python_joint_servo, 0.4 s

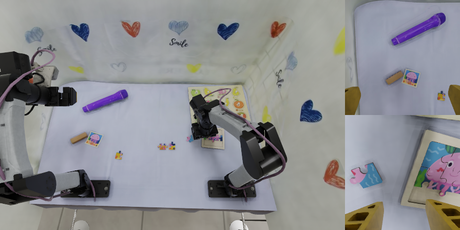R joints 27 91 55 -55 0 16, 226 -195 49, -2 -1 -100, 18 -98 1, 43. L joints 12 76 97 -84 6 10, 268 352 308, 47 0 -89, 1 -100 1, 94. Camera -114 -46 907, 46 -1 -89, 0 -100 1
right.servo_j([0.470, 1.590, 0.963, -0.963, -0.003, 0.288])
right.gripper.move(0.043)
left.servo_j([0.215, 1.325, 1.688, -1.461, 0.101, 0.179])
left.gripper.move(0.094)

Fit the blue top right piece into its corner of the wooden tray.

right.servo_j([0.539, 1.641, 1.010, -0.944, -0.002, 0.769])
